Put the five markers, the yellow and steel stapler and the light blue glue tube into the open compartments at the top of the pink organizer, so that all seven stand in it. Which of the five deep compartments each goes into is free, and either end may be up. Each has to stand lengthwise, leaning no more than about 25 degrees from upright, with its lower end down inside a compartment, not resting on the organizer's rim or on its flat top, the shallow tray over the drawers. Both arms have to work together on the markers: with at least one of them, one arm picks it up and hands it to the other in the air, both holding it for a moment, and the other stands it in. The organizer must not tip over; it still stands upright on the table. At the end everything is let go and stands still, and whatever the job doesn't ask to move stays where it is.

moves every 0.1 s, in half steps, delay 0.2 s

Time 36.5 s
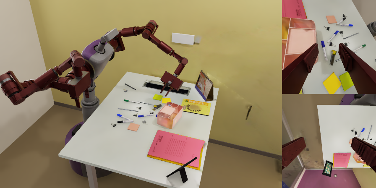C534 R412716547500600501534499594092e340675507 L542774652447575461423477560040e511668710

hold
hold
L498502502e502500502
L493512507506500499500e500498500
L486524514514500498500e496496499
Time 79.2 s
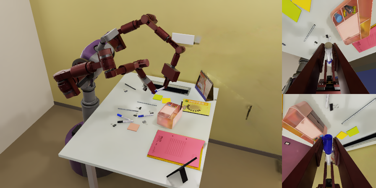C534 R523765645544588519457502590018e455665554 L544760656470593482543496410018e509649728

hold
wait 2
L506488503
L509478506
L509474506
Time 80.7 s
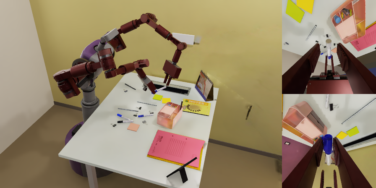C534 R523765645544588519457502590018e455665554 L549754662472595485544499410033e508646731

L563498622521488483500e493482531
L512498524
hold
hold
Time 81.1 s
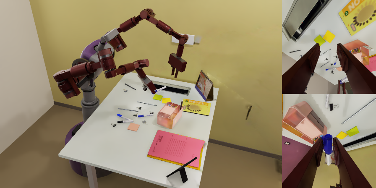C534 R523765645544588519457502590018e455665554 L566756692487599501553508416033e506642737

hold
R502500500504504501490e501504496
R508498499509514506490e503510492
R518496499518526513490e506518489
R529492499527540519490e507528483
R535492496535552522490e510536479
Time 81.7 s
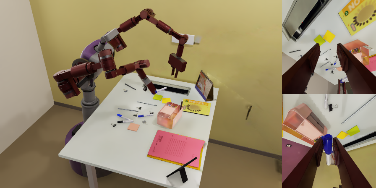C534 R524766645542588519463497593018e455667553 L566756692487599501553508416033e506642737

R540490492540562529490e508542475
R547490486545568534490e509550473
R552490482548574539490e509554471
R553492474550578543490e507558471
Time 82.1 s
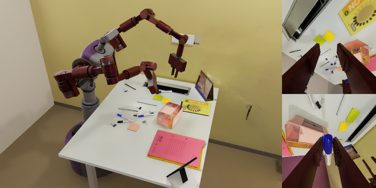C534 R532764644536589527507468595018e457675549 L566756692487599501553508416033e506642737

R554494469551578545490e505560470
R556496459553578547490e501560470
R557496453551574549490e501560472
R553500448547570548490e500558476
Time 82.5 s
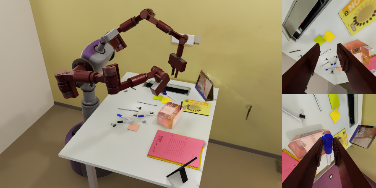C534 R544762638527586542567451556018e458686543 L566756692487599501553508416033e506642737

R549502447545566546490e498554477
R543504446542558541490e495548479
R537506447536548539490e495542483
R532506455529540531490e496534489
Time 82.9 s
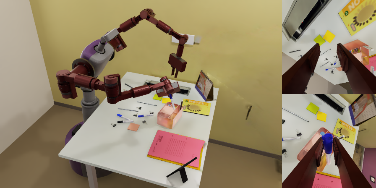C534 R555762628525578558596472497018e458698538 L566756692487599501553508416033e506642737

R522504467521528522490e495524491
R512504480512516512490e497514495
R505502493505506505490e500506498
hold
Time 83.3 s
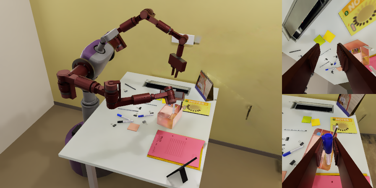C534 R560763619526571565595494469018e457704535 L566756692487599501553508416033e506642737

hold
hold
hold
R504502503511500496504
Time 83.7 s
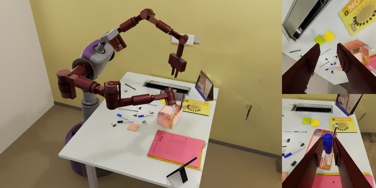C534 R561763619526571566594496467018e457706535 L566756692487599501553508416033e506642737

R507504507524500492500
R507508505532502489500
R507510507535502488500
R505518505521500493500
R502526500508500499500
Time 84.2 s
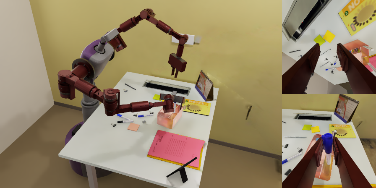C534 R562763621530556577594495466018e454715532 L566756692487599501553508416033e506642737

R500526500
R500528500
R500530500
R500530500
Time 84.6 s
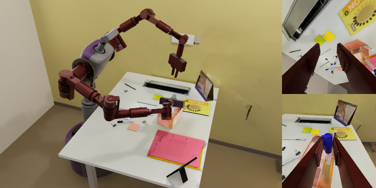C534 R562768621531550581594496466018e453723531 L566756692487599501553508416033e506642737

R500528500
R500528500
R500528502
R500528500
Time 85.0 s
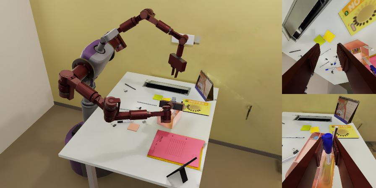C534 R562774621531550581594496466018e453726532 L566756692487599501553508416033e506642737

R500528500
R500528502
R500528500
R500528500
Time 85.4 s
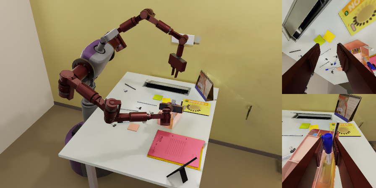C534 R562780621531550581594496466018e453729533 L566756692487599501553508416033e506642737

R500530500
R500530500
R500524500
R500516502
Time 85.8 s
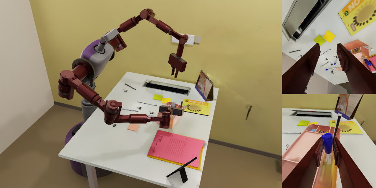C534 R562786621531550581594496466018e453732534 L566756692487599501553508416033e506642737

R500512502
R500508500500500500517
R500504500500500500517
R500500500498500500506
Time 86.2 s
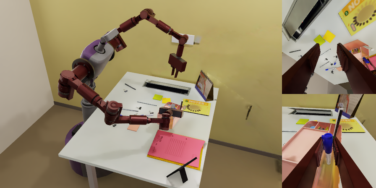C534 R562789621531550581594496466023e453734535 L566756692487599501553508416033e506642737

hold
hold
hold
R500488502
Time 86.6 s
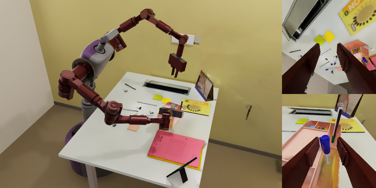C534 R563789621531550581594496466034e453734535 L566756692487599501553508416033e506642737

R501476504
R501472506
R501472506
R501472504
R501478504
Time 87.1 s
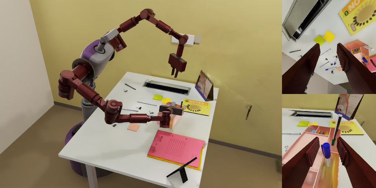C534 R563784623531550581594496466034e453732535 L566756692487599501553508416033e506642737

R493482503493492495500
R488482502485482491500
R483480503482478489500
R483480505480478486500
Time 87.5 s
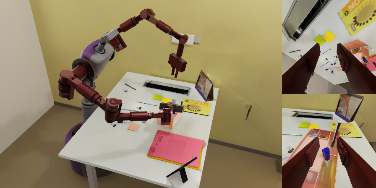C534 R562780623529552580595493470034e454728534 L566756692487599501553508416033e506642737

R481480503478476486500
R481480503478476486500
R489486504489486492500
R498496502
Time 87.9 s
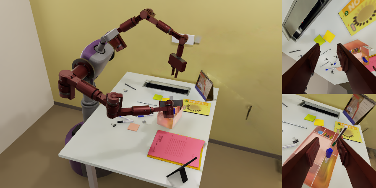C534 R558776623521561576597480489034e457721536 L566756692487599501553508416033e506642737

hold
hold
hold
R496498512494496497500e502492502
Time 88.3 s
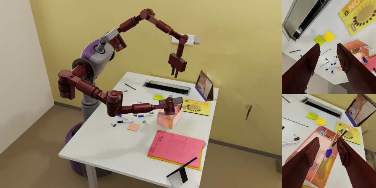C534 R557774624520563575597478493034e458718537 L566756692487599501553508416033e506642737

R484498546484486487500e510474514
R465498589471472477500e520448528
R441500620459458465500e525422543
R417512630449446455500e525402555
R397528621442438448500e521386568
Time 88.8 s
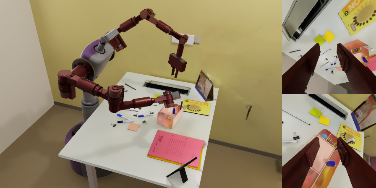C534 R552775636517572568593466512034e460711541 L566756692487599501553508416033e506642737

R382546596438430445500e513376579
R371562557438424445500e501370589
R368574512440420449500e488370593
R374580465442422458500e478378596
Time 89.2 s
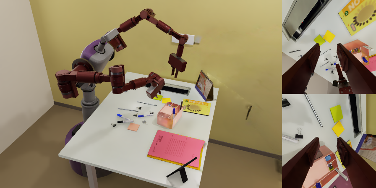C534 R529782659522588542557453567034e464688556 L566756692487599501553508416033e506642737

R386574428446428469500e468390594
R401564404451438478500e463408589
R420548397458450485500e465426577
R442530411467462490500e470448558
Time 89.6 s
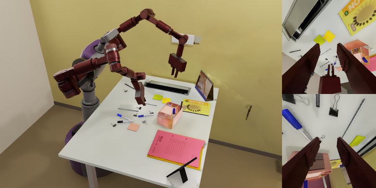C534 R503798651531593520499479598034e459664574 L566756692487599501553508416033e506642737

R467514444481478495500e480470533
R490504478494492499500e492488513
R499500496
hold
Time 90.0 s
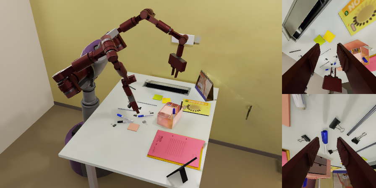C534 R492804636533594509475499597034e454654585 L566756692487599501553508416033e506642737

hold
hold
R507510497500504500500
R513520496500508500500
R515522496500506500500e526540466
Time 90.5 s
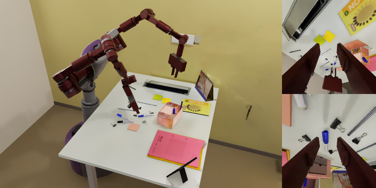C534 R493805635533594509476499597034e455655584 L566756692487599501553508416033e506642737

R511522498500506500500e530550452
R509526497500508500500
R504528501500506500500
R502528500e524550467
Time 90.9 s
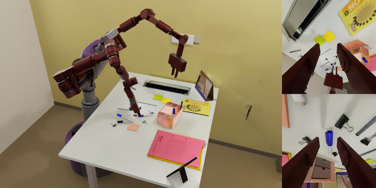C534 R495809634533594506481500598034e459661580 L566756692487599501553508416033e506642737

R502528498500502500500e526560452
R500520498
R498512502
R500506500500500500466e508526475
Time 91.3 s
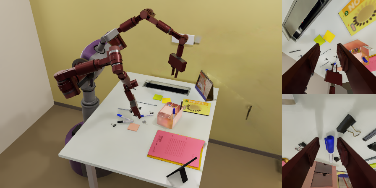C534 R496815634533594506483500599034e463670575 L566756692487599501553508416033e506642737

R500502500500500500466e506522475
R500502500500502500483
R500500500500500500483
R498500500500500500484
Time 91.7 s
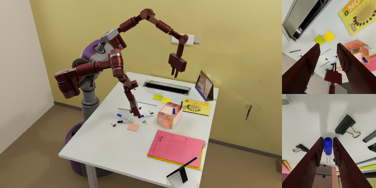C534 R496816634533594506484500599018e464674572 L566756692487599501553508416033e506642737

R500488500
R500478500
R500472500e496506465
R500472500e495512457
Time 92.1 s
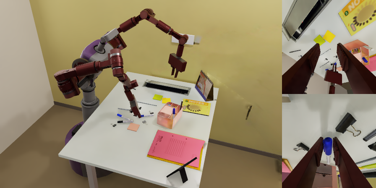C534 R496815634534594505484500599018e464673572 L566756692487599501553508416033e506642737

R500472500
R500472500
R500472498
R500472498e492498474
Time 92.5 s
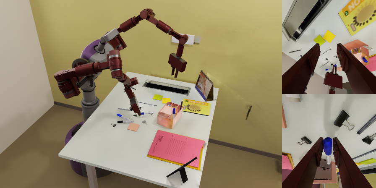C534 R496809634534594505484500599018e462673566 L566756692487599501553508416033e506642737

R500472500e492502472
R500472500
R500470500
R502470498
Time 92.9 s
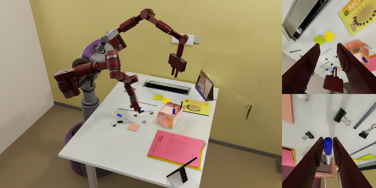C534 R496803634534594505484500599018e461671562 L566756692487599501553508416033e506642737

R500472500
R500472500
R500472500e492494485
R500484500e496500487
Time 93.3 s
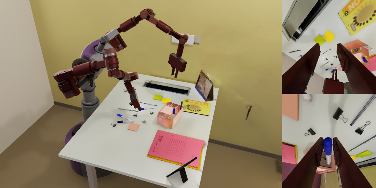C534 R496797634534594505484500599018e459668561 L566756692487599501553508416033e506642737

hold
hold
hold
R500500498502502502490e500500498
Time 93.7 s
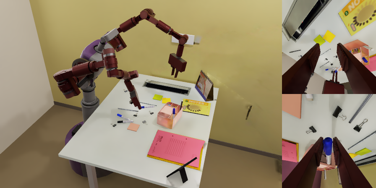C534 R497794634534594505484500599018e457667559 L566756692487599501553508416033e506642737

R500502498505510505490e497498495
R499502496509522506490e497496495
R499504494515532509490e493494491
R501504492520540512490e490490486
R506500491524550514490e489488484
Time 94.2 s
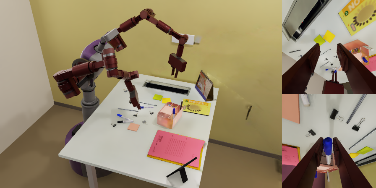C534 R495794635531595507494494600018e457666558 L566756692487599501553508416033e506642737

R510496491528558515490e487486484
R515494492532566516490e485486481
R524490492534572518490e483484481
R534484490535576518490e481484481
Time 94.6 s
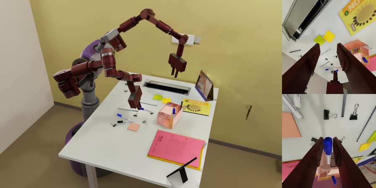C534 R496794633525596514535477591018e455664555 L566756692487599501553508416033e506642737

R544476489538580516490e479484478
R555470487540584515490e479484478
R564464480542586515490e477482478
R573458474542586513490e477482478
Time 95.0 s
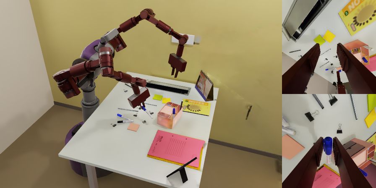C534 R504791632524593526581466547018e451661551 L566756692487599501553508416033e506642737

R583452467542584513490e477484480
R588448460545582512490e477484480
R590446450543580509490e477484482
R587446444541574507490e479486482
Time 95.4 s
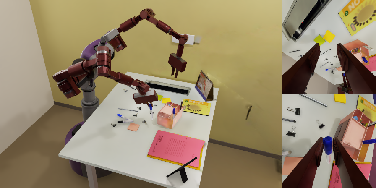C534 R520782626535587536593472478018e446657547 L566756692487599501553508416033e506642737

R583444441540568505490e481488483
R577446438538562502490e482488485
R569450441535556500490e484490487
R558458443530548501490e486492489
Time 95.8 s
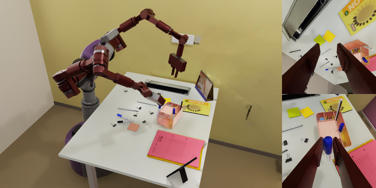C534 R537771615551577538568492427018e442655543 L566756692487599501553508416033e506642737

R547464451524534500490e489494492
R535472461518526499490e491496494
R520484477510516500490e494496497
R508494491502506498490e498498498
